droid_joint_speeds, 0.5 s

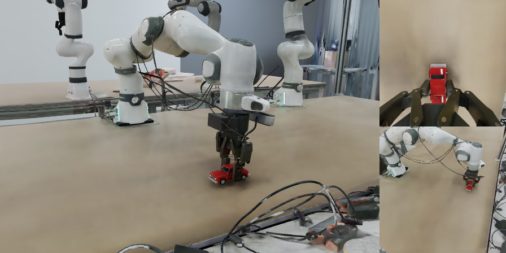R joints 14 67 -22 -51 18 115 -92, 790 38 22, 0 -5 -100, 100 0 0, 39. Camera 1484 -453 376, -86 45 -25, 46 89 0

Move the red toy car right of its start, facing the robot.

[0.23, -0.63, -0.17, -1.03, 0.03, 0.33, 0.18, 1.00]
